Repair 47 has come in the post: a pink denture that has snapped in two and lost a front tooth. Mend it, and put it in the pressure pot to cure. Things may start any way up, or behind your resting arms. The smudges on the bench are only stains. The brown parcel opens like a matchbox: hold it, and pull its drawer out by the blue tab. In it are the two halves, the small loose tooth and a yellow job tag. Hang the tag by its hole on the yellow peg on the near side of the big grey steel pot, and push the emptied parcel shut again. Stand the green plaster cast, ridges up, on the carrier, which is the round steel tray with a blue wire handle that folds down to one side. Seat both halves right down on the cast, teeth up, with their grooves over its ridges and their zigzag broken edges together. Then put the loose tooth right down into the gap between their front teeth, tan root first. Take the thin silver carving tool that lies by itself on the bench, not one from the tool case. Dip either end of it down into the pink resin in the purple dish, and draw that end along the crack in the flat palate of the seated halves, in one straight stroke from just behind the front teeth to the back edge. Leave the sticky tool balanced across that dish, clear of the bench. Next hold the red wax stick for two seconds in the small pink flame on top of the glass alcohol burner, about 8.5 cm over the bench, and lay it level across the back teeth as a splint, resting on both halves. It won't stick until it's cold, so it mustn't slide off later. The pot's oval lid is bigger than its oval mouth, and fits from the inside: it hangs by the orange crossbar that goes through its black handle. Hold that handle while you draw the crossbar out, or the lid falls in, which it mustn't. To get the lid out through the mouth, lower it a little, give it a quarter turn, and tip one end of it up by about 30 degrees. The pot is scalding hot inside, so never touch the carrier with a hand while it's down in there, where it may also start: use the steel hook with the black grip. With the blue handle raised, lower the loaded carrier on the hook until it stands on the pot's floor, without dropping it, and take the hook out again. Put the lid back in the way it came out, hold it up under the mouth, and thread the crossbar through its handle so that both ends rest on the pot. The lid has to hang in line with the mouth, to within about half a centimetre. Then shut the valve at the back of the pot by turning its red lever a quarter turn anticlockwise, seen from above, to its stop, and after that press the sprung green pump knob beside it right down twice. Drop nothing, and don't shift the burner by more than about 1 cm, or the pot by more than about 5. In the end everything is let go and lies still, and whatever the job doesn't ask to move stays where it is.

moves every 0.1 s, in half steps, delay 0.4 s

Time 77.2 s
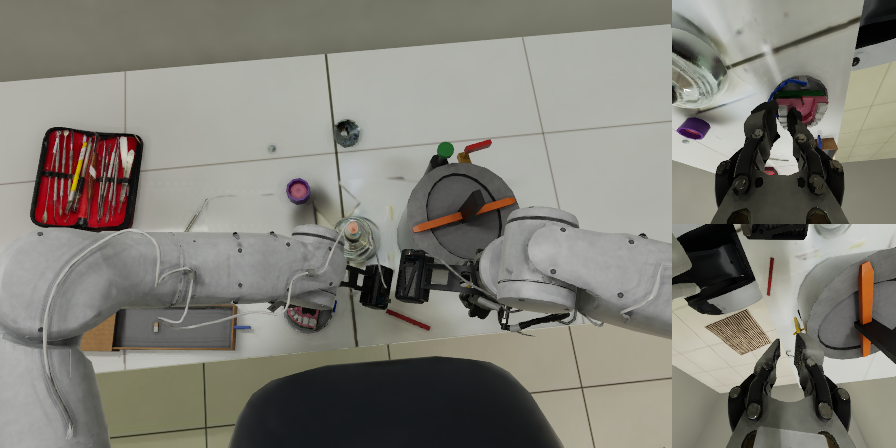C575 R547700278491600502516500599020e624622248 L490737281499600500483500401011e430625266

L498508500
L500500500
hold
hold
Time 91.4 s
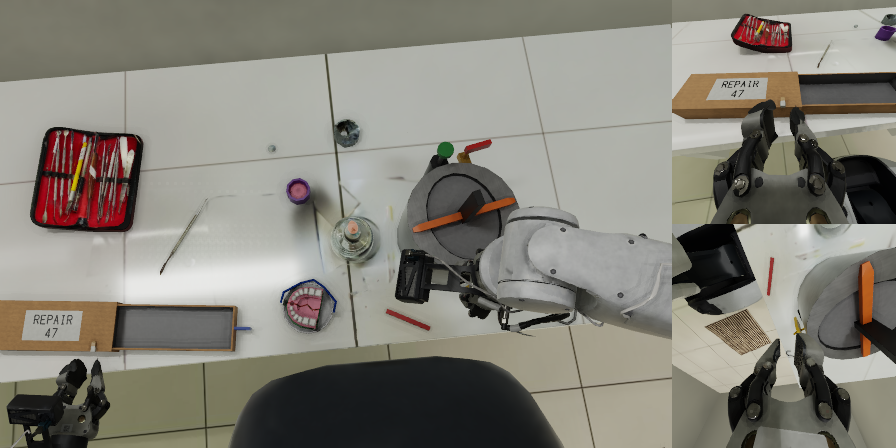C575 R547700278491600502516500599020e624622248 L394734251501526597600500499017e398651145

hold
hold
hold
L501496510488500501500
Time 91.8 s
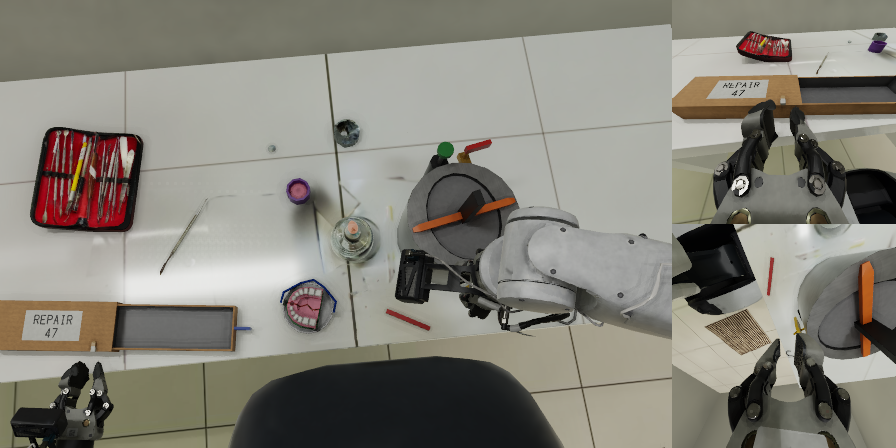C575 R547700278491600502516500599020e624622248 L394735250501515599600500499017e401658146

L503496516478500500500
L502488518480500500500
L503494514490500501500
L501498514
L499502514
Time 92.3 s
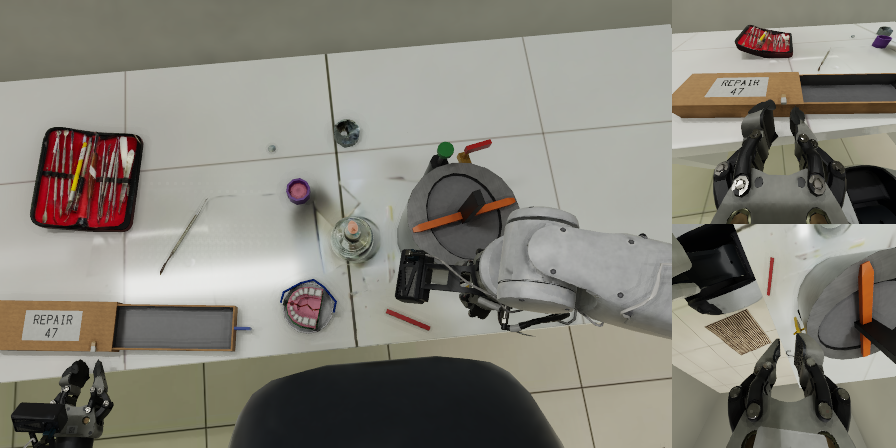C575 R547700278491600502516500599020e624622248 L393736252501520598600500499017e400657146

L499502516
L499502510498500500495
L500502504498500500495
L500500502500500500493
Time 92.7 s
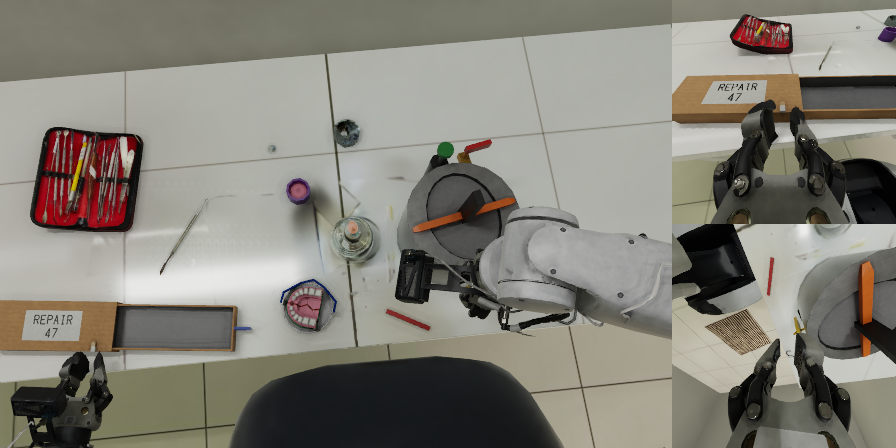C575 R547700278491600502516500599020e624622248 L394735255501527596600500499017e398654147

L500498500500500500494
L500498500500500500495
L500498500500500500495
L498498502500500500495
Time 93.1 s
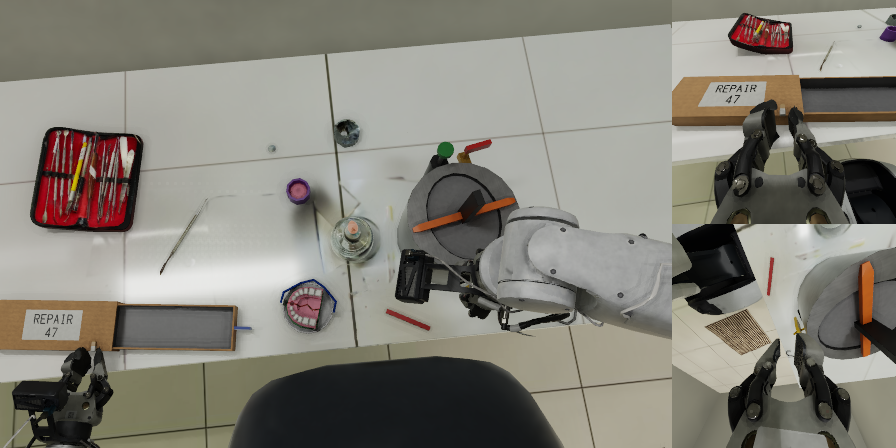C575 R547700278491600502516500599020e624622248 L394736256501528596600500499013e397654147

L498498502500500500495
L500500502500500500495
L500500500500500500506
hold
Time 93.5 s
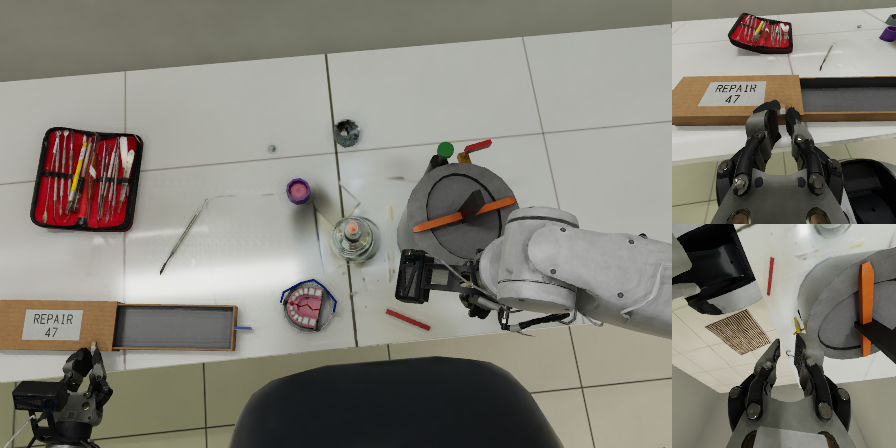C575 R547700278491600502516500599020e624622248 L394736256501528596600500499007e397654147

hold
hold
hold
L510478501495504506500
L522454502491510509500
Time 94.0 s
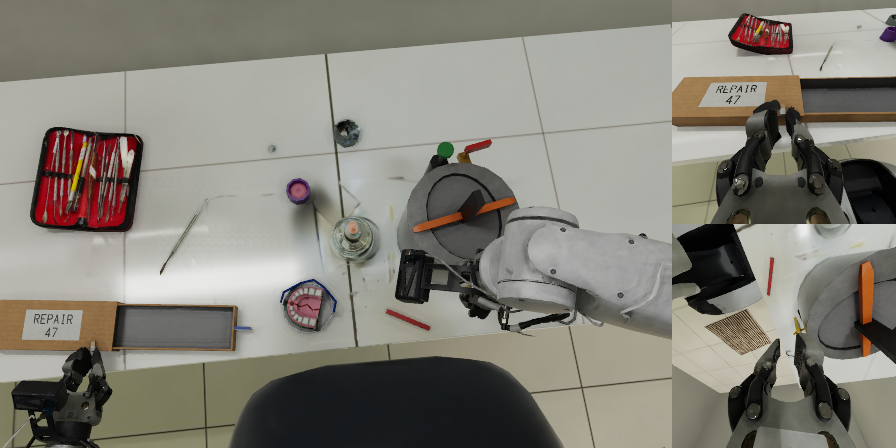C575 R547700278491600502516500599020e624622248 L394735256501528596600500499007e397653147

L541460510486518517500
L553484515482522522500
L559492517482524522500
L559490519482526522500
L559490519482524522500
L558490521482524522500
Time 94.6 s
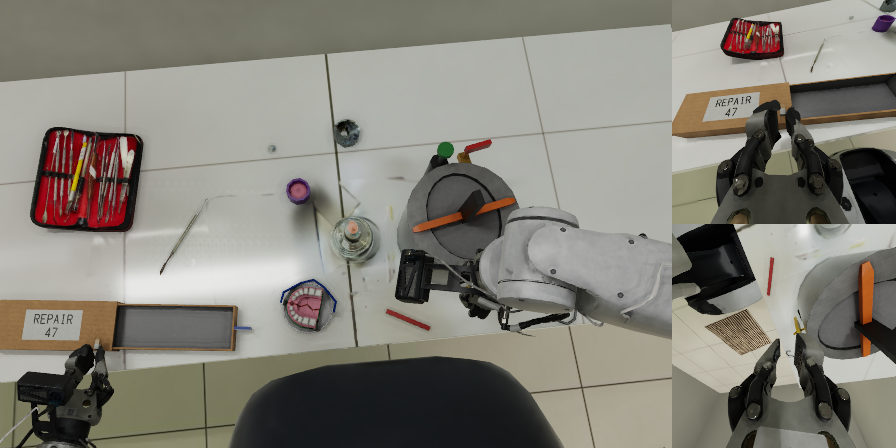C575 R547700278491600502516500599020e624622248 L399730257506536593599509490007e394646148

L559492519480526522500
L558490521482526522500
L559490519482524522500
L561490519482524522500
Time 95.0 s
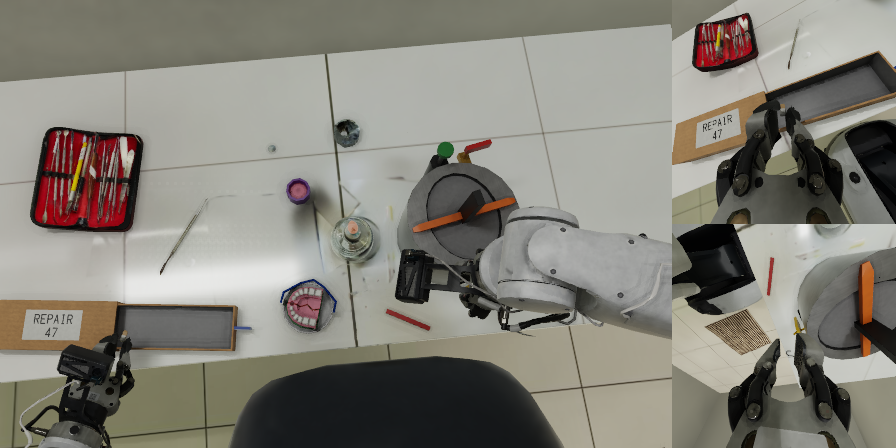C575 R547700278491600502516500599020e624622248 L410729261514550585593522472007e388640153

L561490519482526522500
L560490521484526523500
L560490521484526523500e463482623
L561492519482526522500
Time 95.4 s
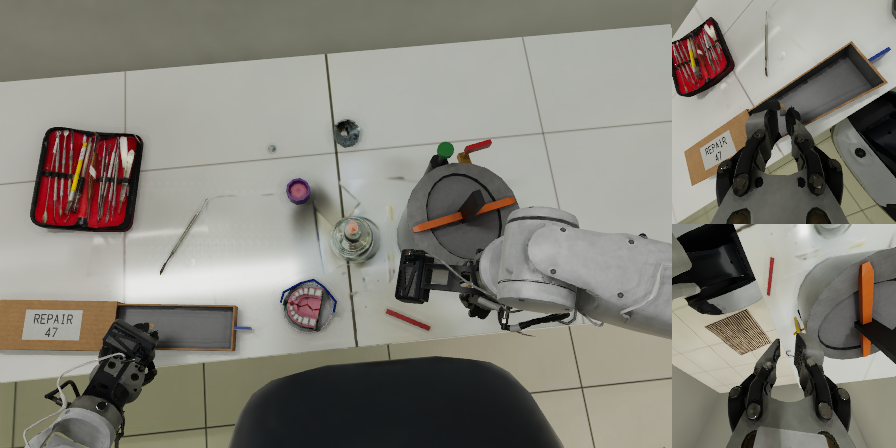C575 R547700278491600502516500599020e624622248 L421729264518565574582531453007e381637164

L561496517482528524500
L561496517482526524500
L561494517484526523500
L563494518484528523500
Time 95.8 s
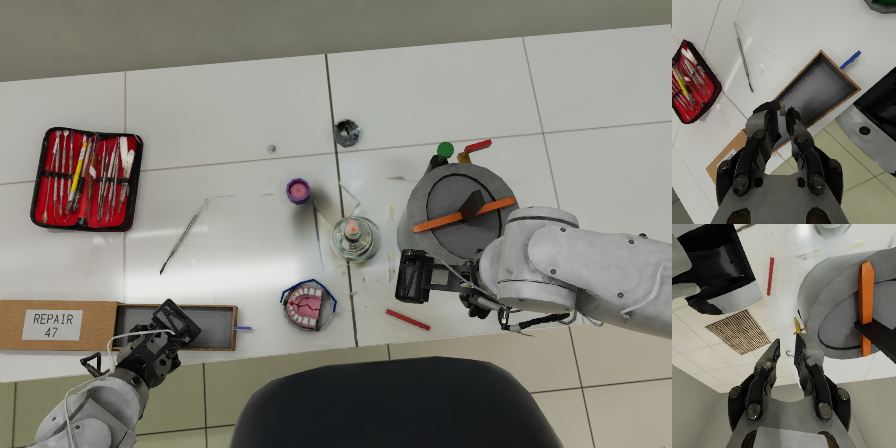C575 R547700278491600502516500599020e624622248 L432728267517578560567536435007e375634184

L559498517482526522500
L559500519484526525500
L557502517484526525500
L559502515482526522500
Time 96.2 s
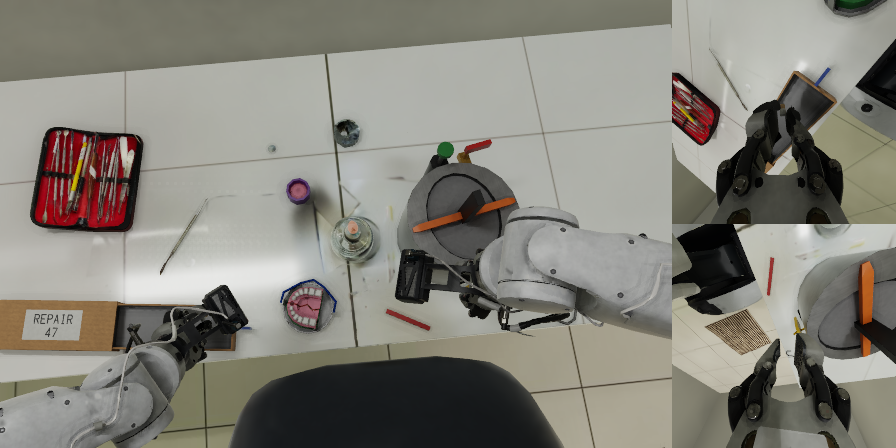C575 R547700278491600502516500599020e624622248 L444729269512588545549535420007e376628216

L559502515482526522500
L559502517482526522500
L559504515482524522500e584514570
L557504517484524523500e587518560
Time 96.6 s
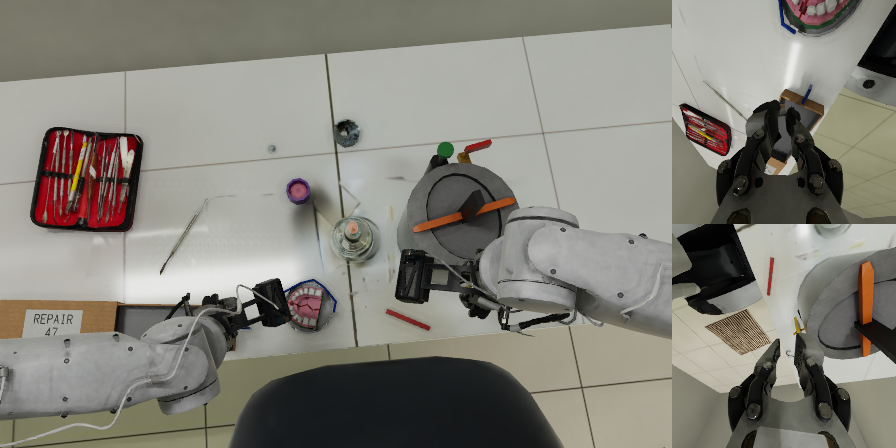C575 R547700278491600502516500599020e624622248 L455729271503595531528529408007e389624240

L555504513484522521500
L547504512486518517500
L537504511489514513500
L522502506493506507500
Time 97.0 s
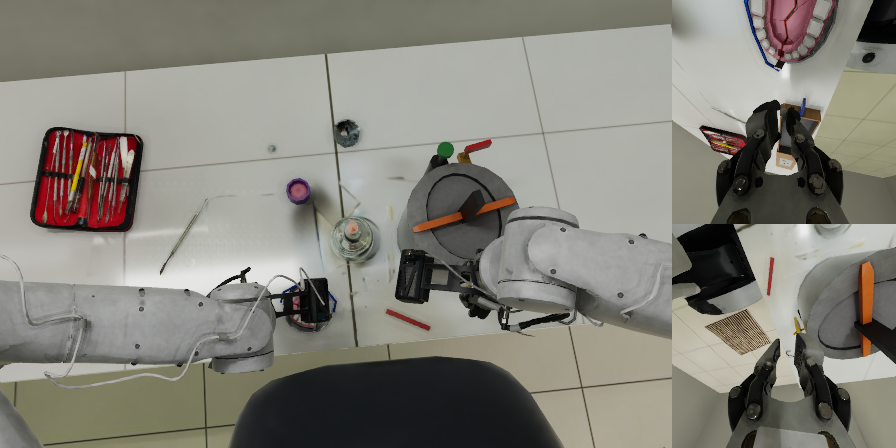C575 R547700278491600502516500599020e624622248 L465730273491598517506518402007e406624256

L518500506495506508500e541488514
L516502503495508508500e545484512
L515500509497508508500
L511500507495506508500
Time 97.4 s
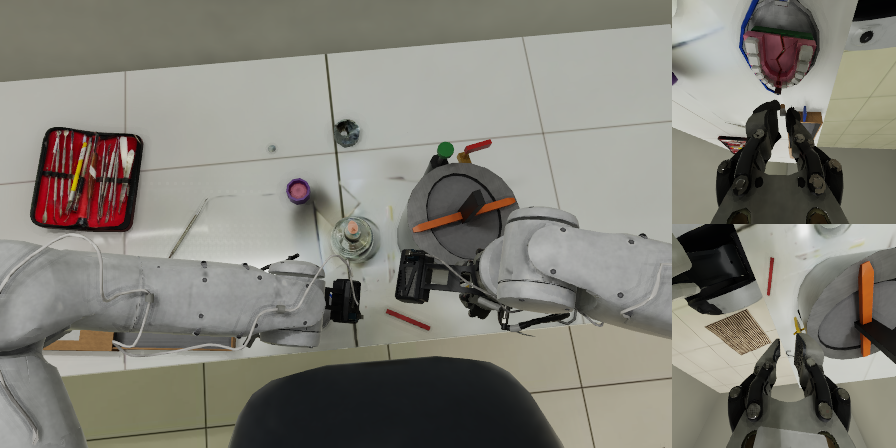C575 R547700278491600502516500599020e624622248 L474731274482598509493508401007e420626263

L513500507495506508500
L516500505495504506500e539486508
L516502503495504506500e542484506
L505500509500504504500
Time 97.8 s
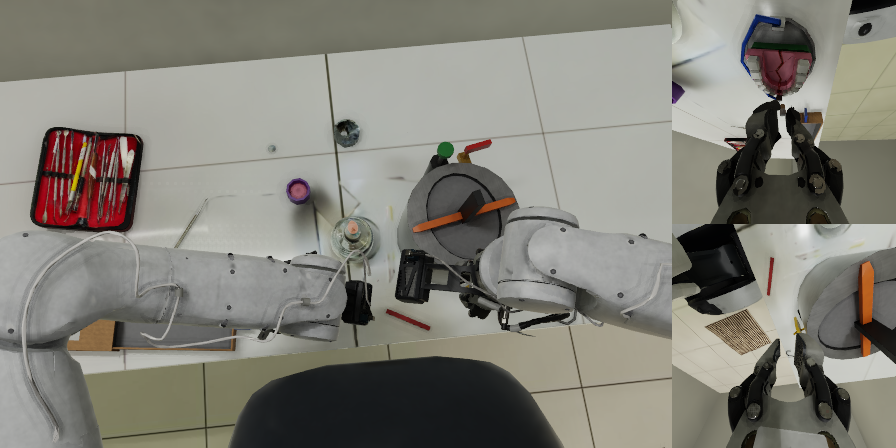C575 R547700278491600502516500599020e624622248 L477731275477597507488504401007e427624266

L500500504
L498498502
hold
hold
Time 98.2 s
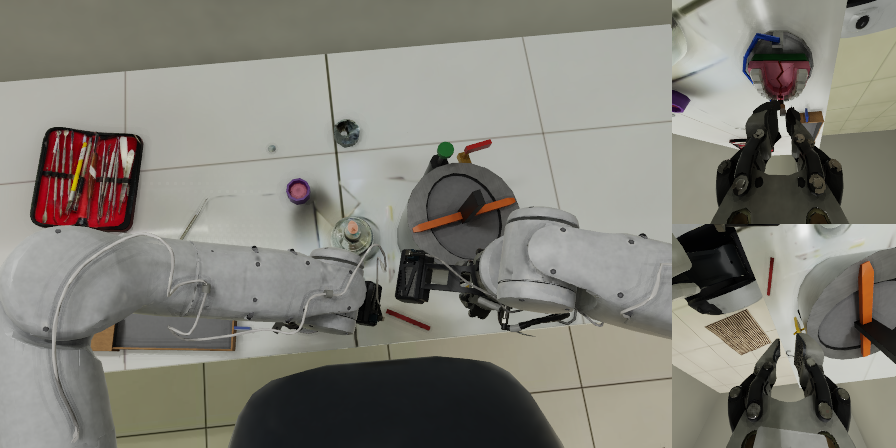C575 R547700278491600502516500599020e624622248 L480731275474596504484500401007e434623267

L498506504494500501500
L498510504488502503500
L498510504492500503500
L498512502
L498514500e516492501
L500514500e516490501
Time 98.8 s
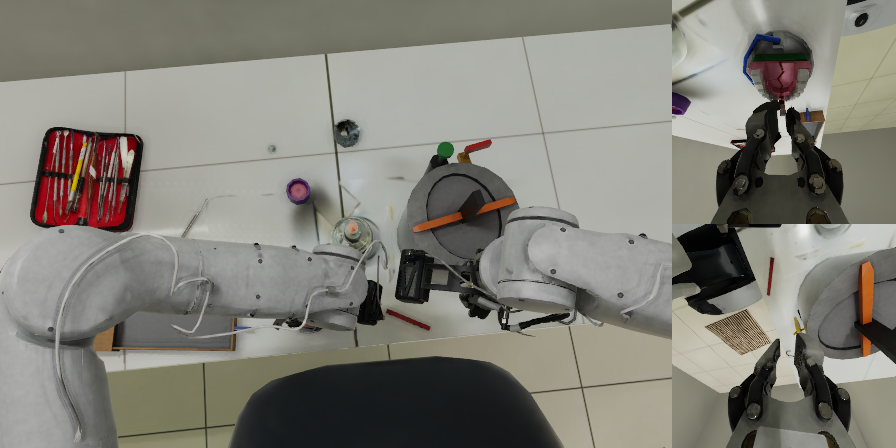C575 R547700278491600502516500599020e624622248 L480732276473596501483497402007e435623267

L498508504
L498506504
L500508502
L500510500
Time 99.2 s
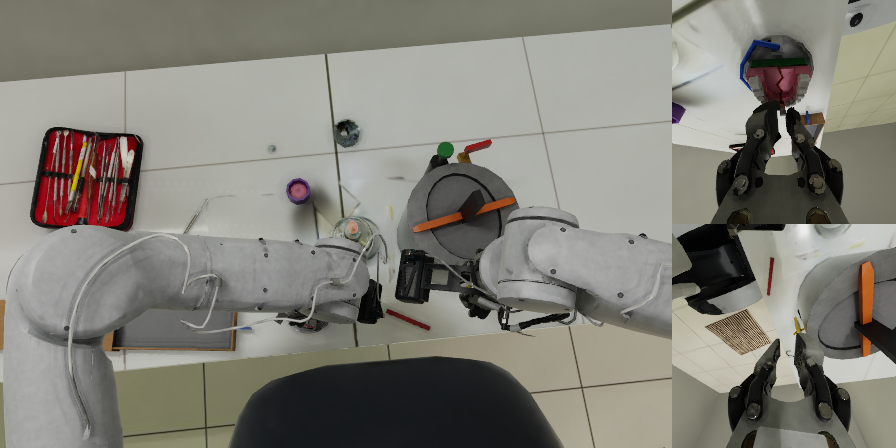C575 R547700278491600502516500599020e624622248 L480734275472596499483494402007e437624267

L500510500
L500506500
hold
hold
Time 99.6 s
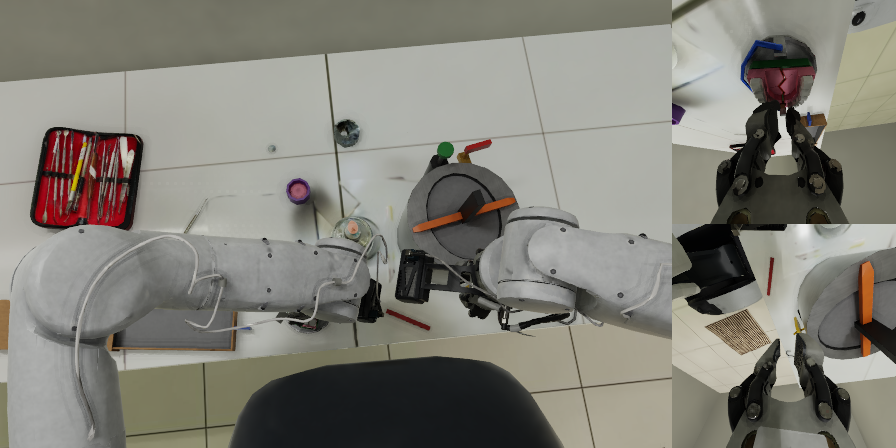C575 R547700278491600502516500599020e624622248 L480735276472596499483494402007e438624268

hold
L500502500500500500514
L500500500500500500505
hold
hold
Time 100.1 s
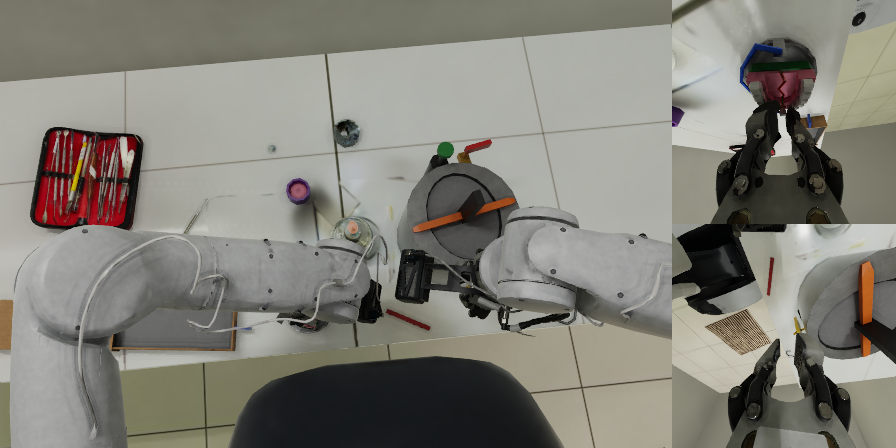C575 R547700278491600502516500599020e624622248 L480736276472596499483494402007e438625268

hold
hold
hold
L486476501500500496500
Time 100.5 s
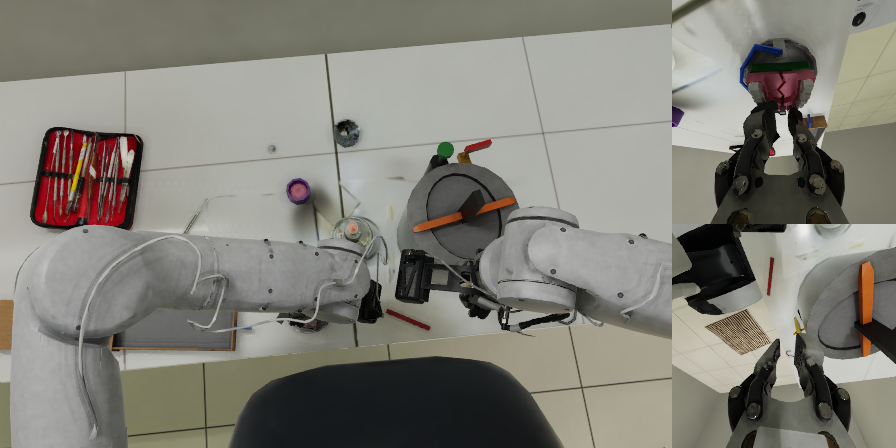C575 R547700278491600502516500599020e624622248 L480736276472596499483494402012e438624267

L472452500501500494500
R474510498498500500540 L449466504503500490500
R450520498498500498540 L436492502503502486500
R438524496500498496540e436470563 L422504497501502488500
R436524496500498498531e432474560 L424504495501500488500
R438526496498498496519 L426506495501500486500e404502455
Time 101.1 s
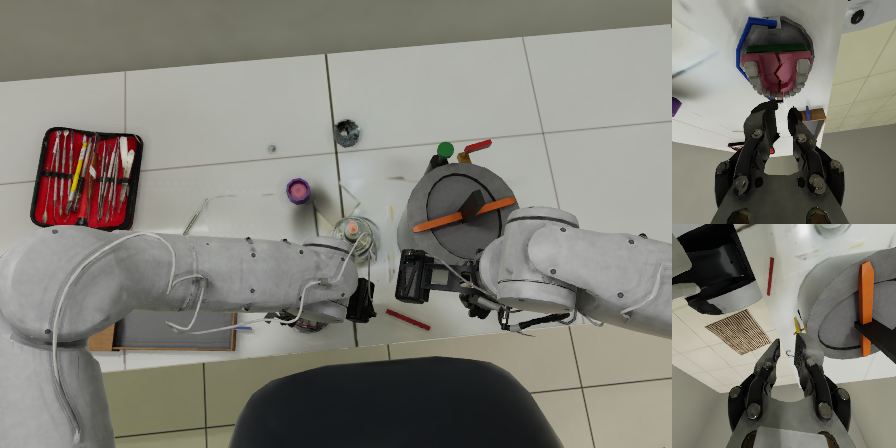C575 R546701278491600502516500599026e623621250 L476732276475597500483495402012e432621266

R440526497498500496508 L424506495501500486500e402506449
R438526496 L426508493501498486540
R438528496 L426506491501498486540
R438528496498500498500 L426504495501498486540
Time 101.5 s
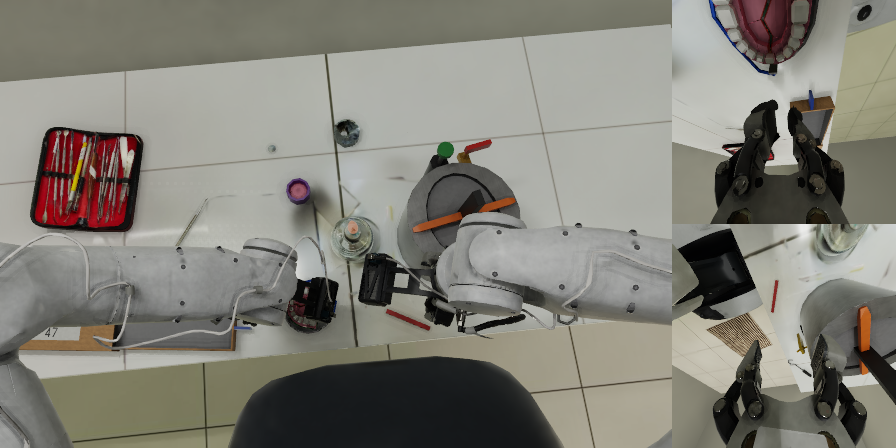C575 R534705277493600501516500599077e612617261 L462732277484599502480499402012e415617260

R438530494 L424504495499498486540
R436532496500500498500 L424504493499498486540
R438532494 L424504495501496486540e435518416
R438534496498500498500e435538526 L424504495501494488529e441522414
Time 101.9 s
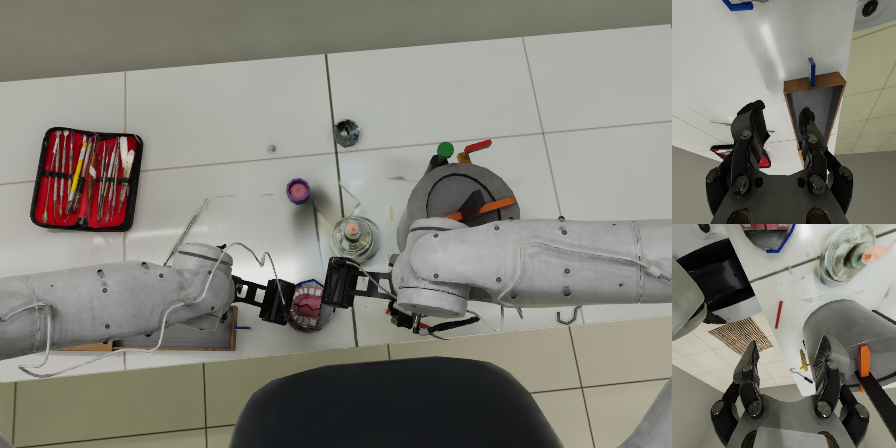C575 R523711277495600501517500599082e598617270 L447734276494600504480503402048e398618248

R440536497e436544524 L426504493499494486516
R440538495498500498500 L428504494499496486505
R442538495 L422502495499494486500
R440538497 L422500495499492486500
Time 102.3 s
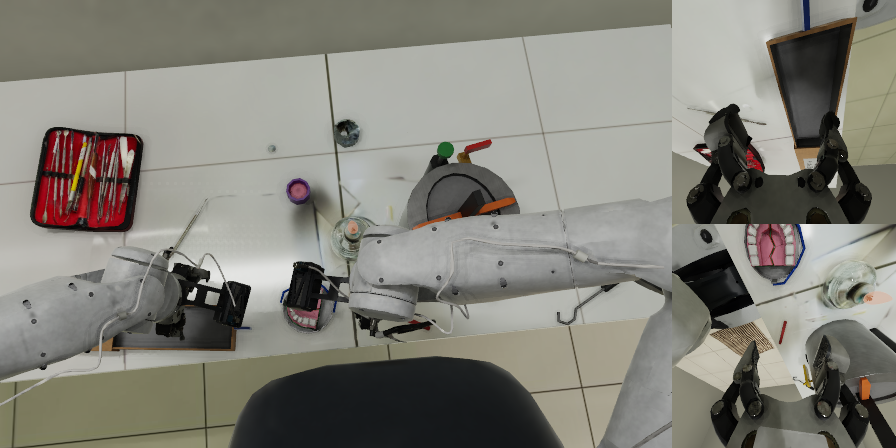C575 R511717276496600501517500599082e584621277 L433734275504600504480505402102e385620233

R442538497500500498500 L422500495499492488500
R442538497 L424500493497492488500
R442540497500500498500 L424500491497492486500
R444542497500502498500e440546497 L422500493497492488500
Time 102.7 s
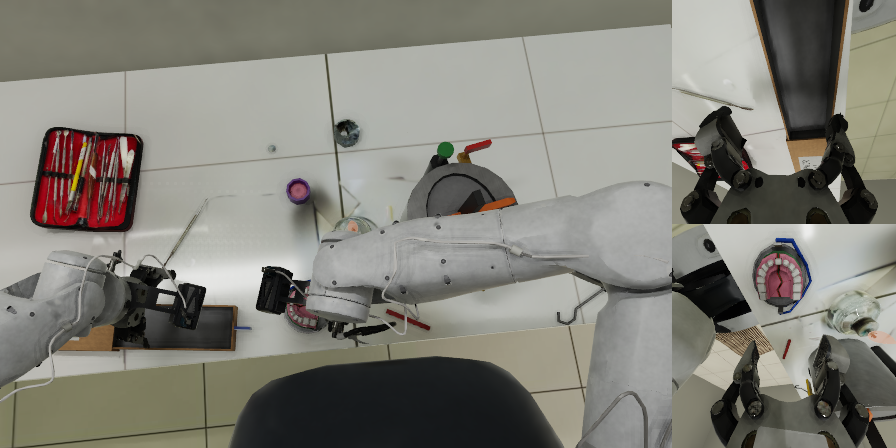C575 R499724276498600500517500599082e571628280 L419735274515599503482506402113e377623219

R468526497e466534497 L422498491497490488500
R488508497 L422498491497490488500
L423498489495492488500e500492500
L423498489495492488500e503490514
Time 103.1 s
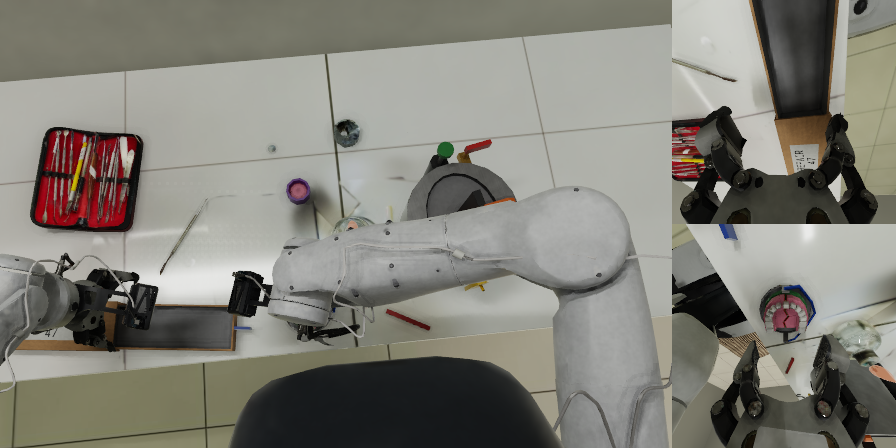C575 R488732275499600500517500599082e560634281 L404735272525597502486506401113e374626209

L419498491495492490500
L425498489497492490500
L451502492497496494500
L459504490496496496500
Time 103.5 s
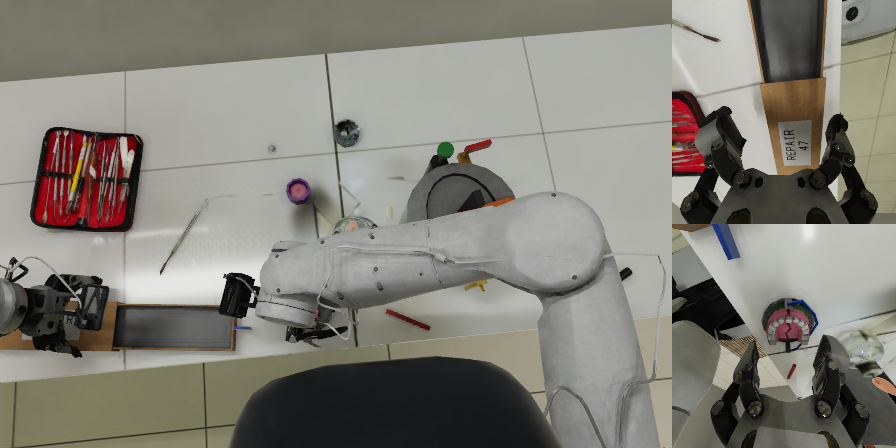C575 R485734275500600500518500598082e556637280 L390735269535594501491504400113e374626207

L464502493496496496500
L461502490496496496500
L468502493
L472502494498498498500
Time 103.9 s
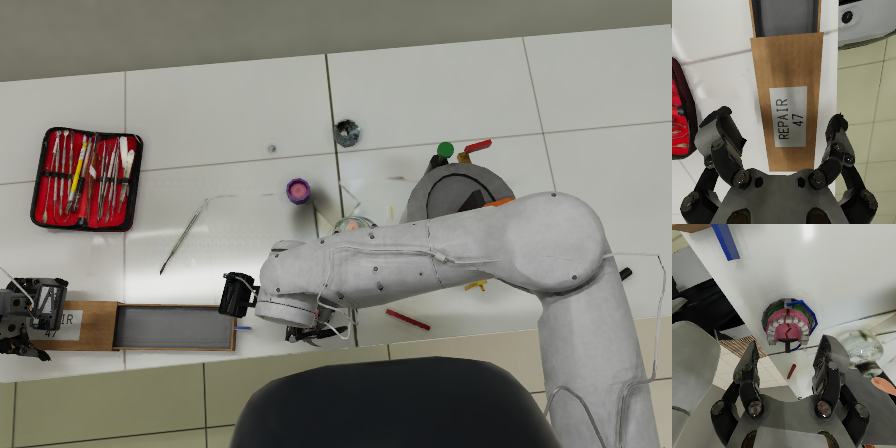C575 R485734275499600500518500598082e556638280 L379734268541591500496503400113e375625211

L480502494e506498521
L482502494498498498500e506498521
L482500494
L482500496498498498500
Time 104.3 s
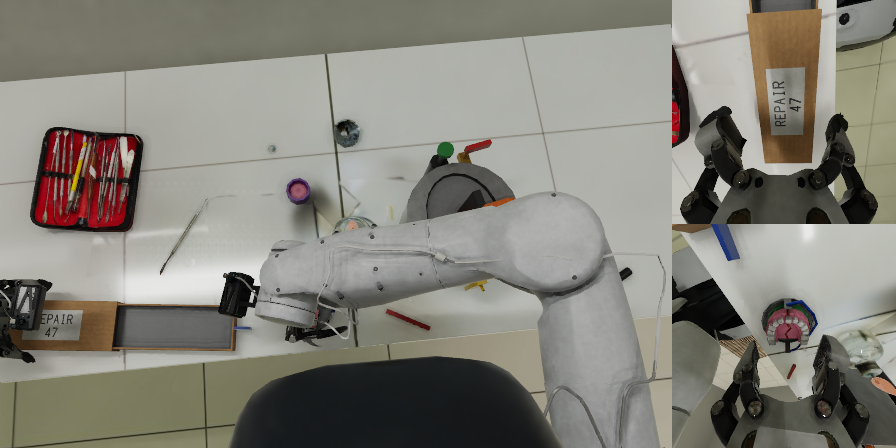C575 R485734275499600500518500598082e556638280 L372734267545590500497501400113e376626215

L484502497
L490502497
hold
hold
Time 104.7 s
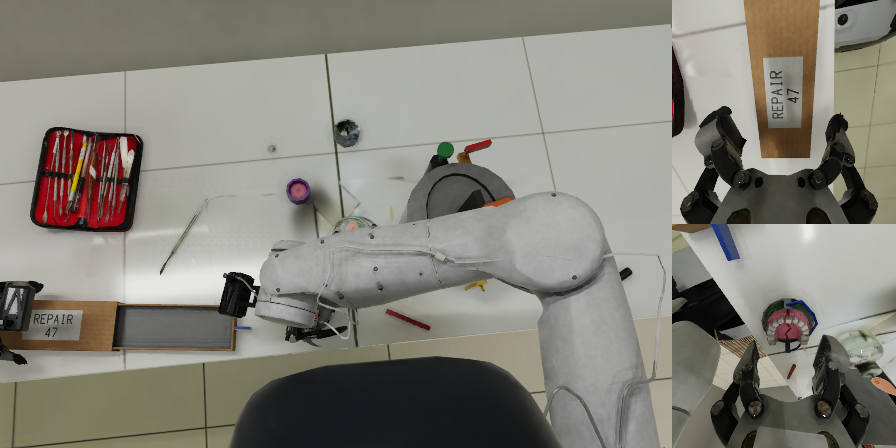C575 R485734275499600500518500598082e556638280 L369734266546589500498501400113e376626218

hold
R500512500
R500522500500498498500
R502526498
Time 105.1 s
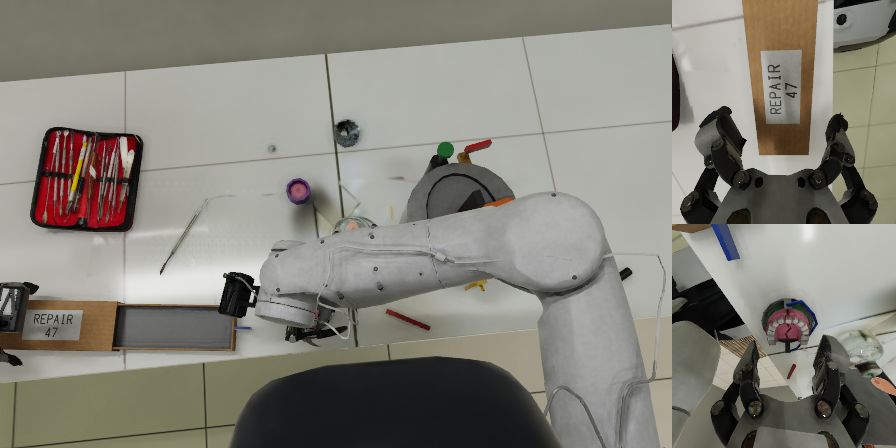C575 R485734275499600500518500598082e556638280 L368734266547588499499500400113e377627219

R502516498
R504514500
R502516500
R504518498
R502516498
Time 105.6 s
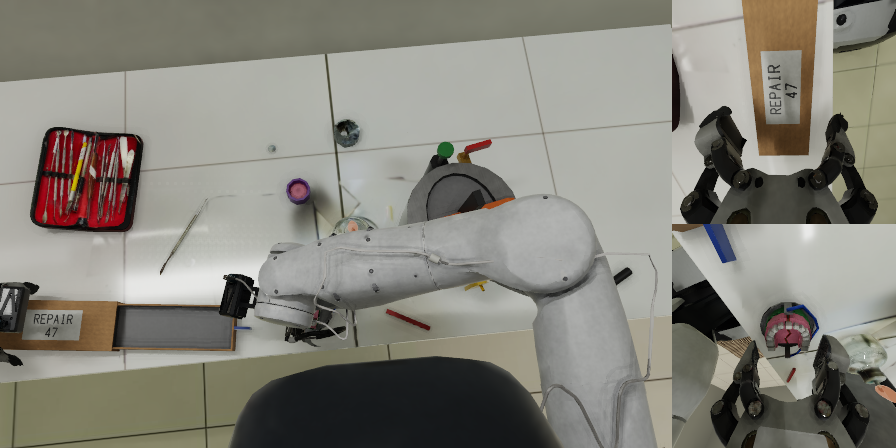C575 R485737275500600500517500599082e555639280 L368734266547588499499500400113e377627219

R502518500
R502512500
R502506498498498500495
R502502500498498500495
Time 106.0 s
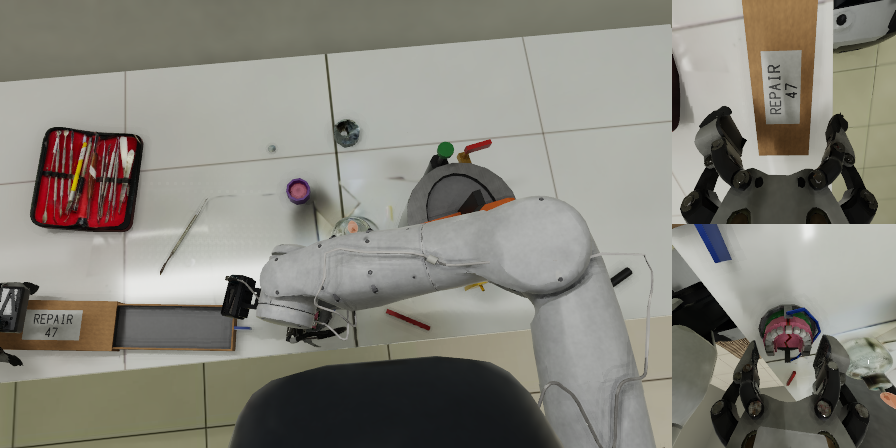C575 R485739275500600500517500599082e555641280 L368734266547588499499500400113e377627219

R502502500500500500495
R502502500500500500495
R502502498500500500495
R502502498500500500495
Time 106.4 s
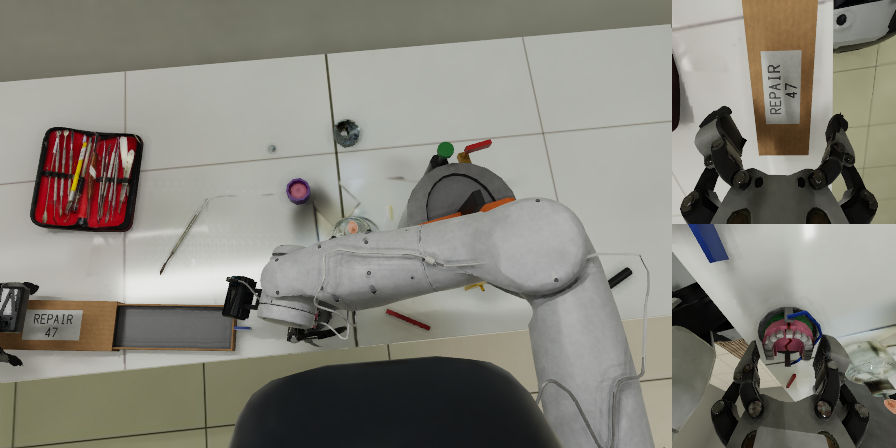C575 R485741275500600500516500599079e554642280 L368734266547588499499500400113e377627219

R502502498500500500495
R502502500500500500495
R502502500500500500495
R502502498500500500495
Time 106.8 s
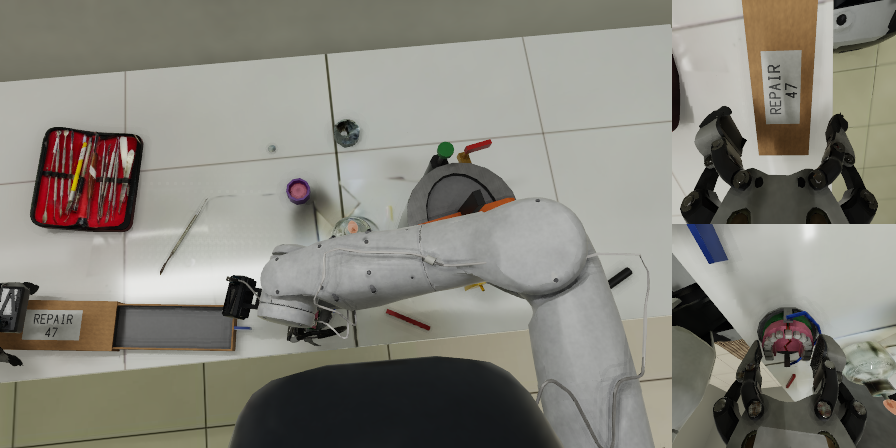C575 R485741275500600500517500599073e554642280 L368734266547588499499500400113e377627219

R502502498500500500495
R502502498500500500495
R502502498500500500508
hold
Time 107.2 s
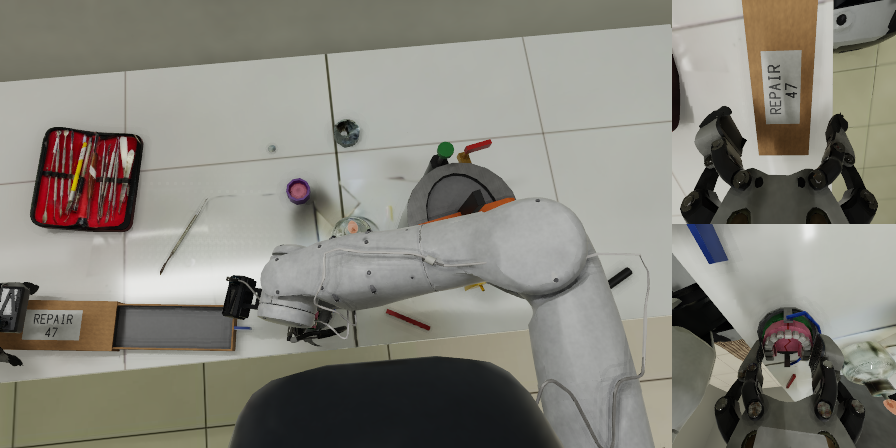C575 R485741275500600500517500599068e554642280 L368734266547588499499500400113e377627219

hold
hold
hold
hold
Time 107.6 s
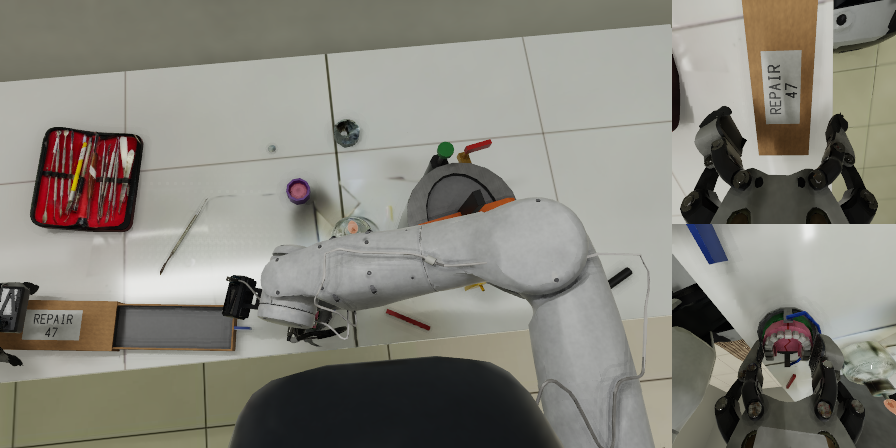C575 R485741275500600500517500599068e554642280 L368734266547588499499500400113e377627219

hold
hold
R502502498498500500514
R502502498498500500512
R502500500500500500508
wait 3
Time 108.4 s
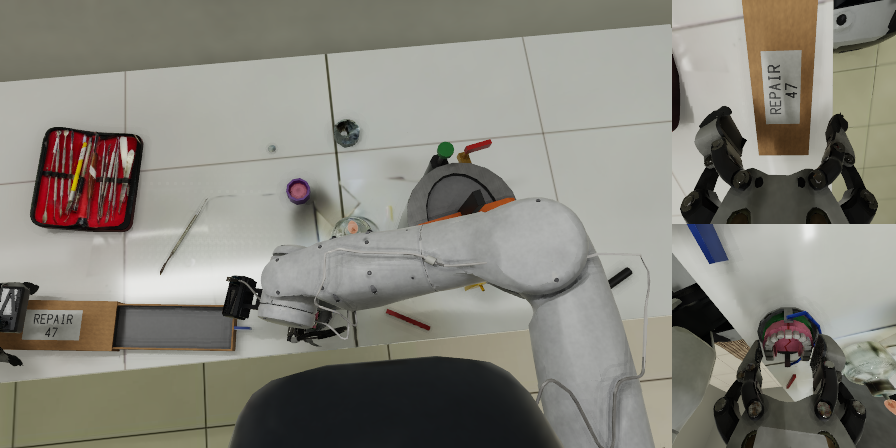C575 R485741275500600500517500599076e555642280 L368734266547588499499500400113e377627219

R500474500
R496448498500500502500
R467444489503496516500
R443456481504494526500
R458476480502494518500
R456480480502494520500
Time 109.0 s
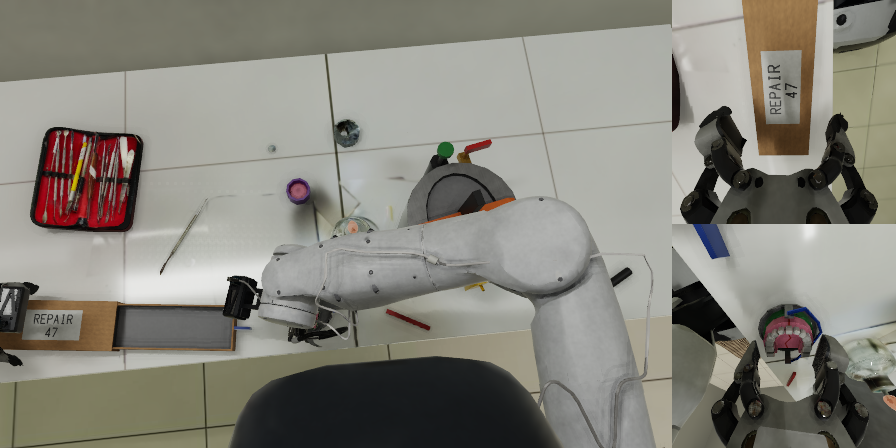C575 R485738275500600500517500599080e555641280 L368734266547588499499500400113e377627219

R444478477503494528500e516524501
R460484480500496520500e514524501
R466492479498496520500
R459492482502494526500
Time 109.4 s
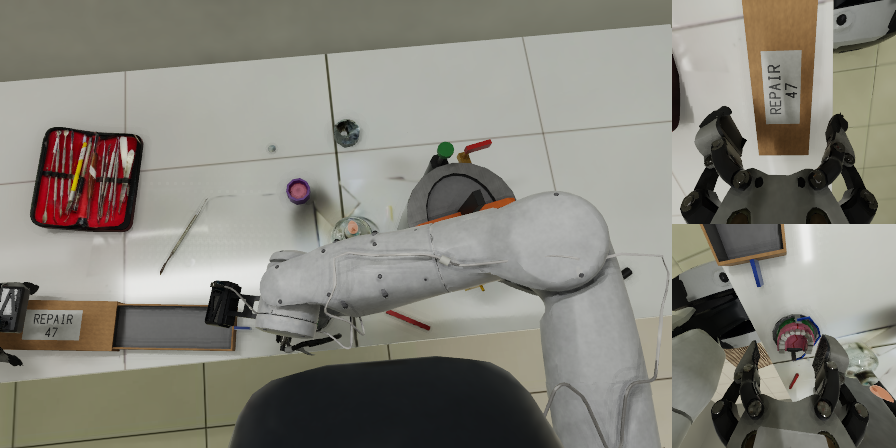C575 R477731272486599502514500599080e557638280 L368734266547588499499500400113e377627219

R473494484500496520500
R479502486500496520460
R475504490502494526460
R485506487500496518463
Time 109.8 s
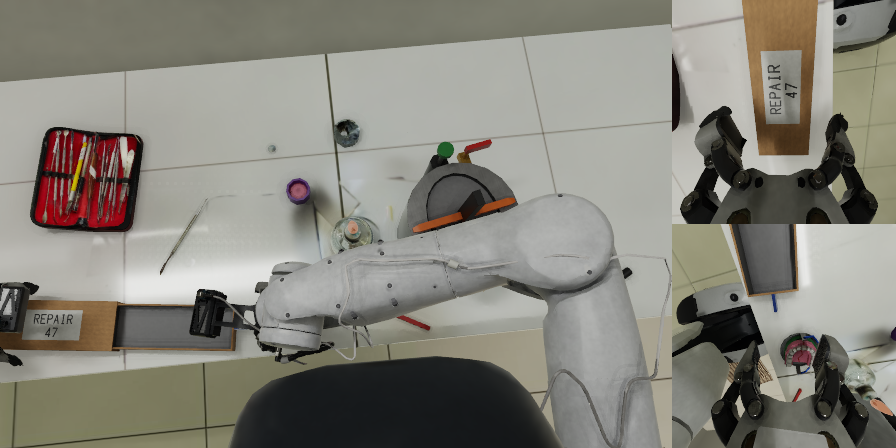C575 R468728269469595503510500599080e560642281 L368734266547588499499500400113e377627219

R495514490499496516482
R493514493500494520492
R499520494500496520500
R497516492498496518500e531536491
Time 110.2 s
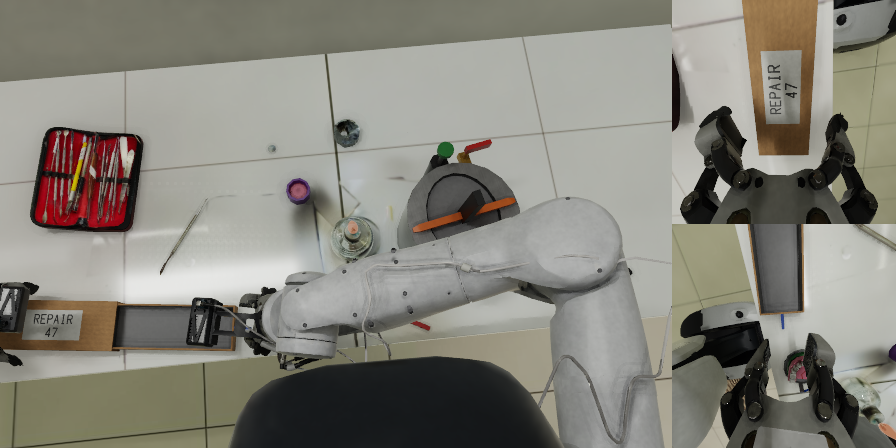C575 R462728267454589503507500600043e564646280 L368734266547588499499500400113e377627219

R499518492499496516500
R495516493498496518500
R497514494499496514500
R502510496499500506500
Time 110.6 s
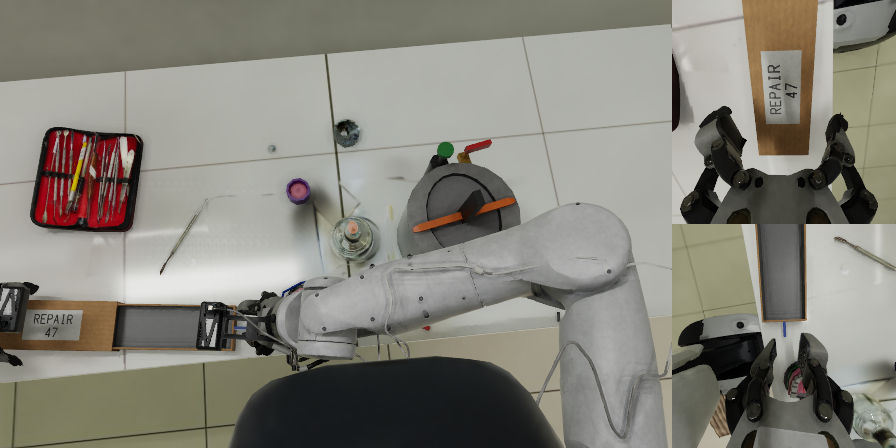C575 R461730266442581502503500600031e569650280 L368734266547588499499500400113e377627219

R502504500
hold
hold
hold
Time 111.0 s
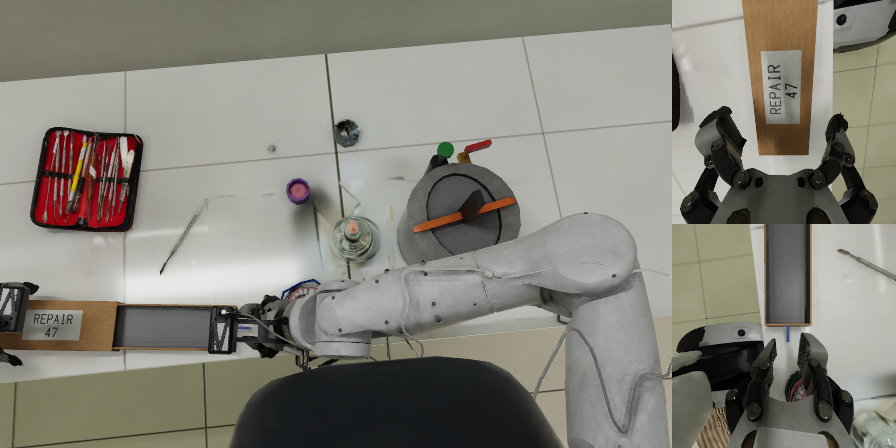C575 R460732265433575501501500600031e574655278 L368734266547588499499500400113e377627219

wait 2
R496518498 L500514500
R492530499 L500524502
R492534499 L500528500
R494518499 L500518500
R496516500 L498514498
